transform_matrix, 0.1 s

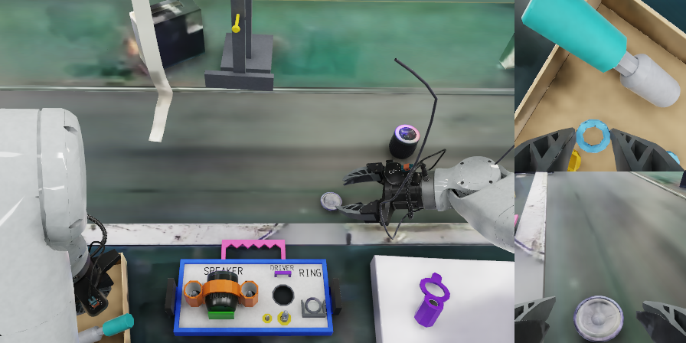R 518 -186 47, 22 88 -43, 97 -25 0, 66. L 291 293 42, -1 0 -100, -68 73 1, 24. Camera 0 11 855, 58 -1 -81, 0 -100 1
right matrix: 0.107 0.969 0.224 0.518 0.414 -0.248 0.876 -0.186 0.904 -0.001 -0.428 0.047; gripper: 0.066
left matrix: -0.730 -0.684 -0.009 0.291 -0.684 0.730 0.000 0.293 0.007 0.006 -1.000 0.042; gripper: 0.024

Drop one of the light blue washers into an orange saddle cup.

right matrix: 0.119 0.971 0.206 0.520 0.551 -0.237 0.800 -0.181 0.826 0.019 -0.563 0.056
left matrix: -0.730 -0.683 -0.002 0.295 -0.683 0.730 0.007 0.260 -0.004 0.006 -1.000 0.075; gripper: 0.000
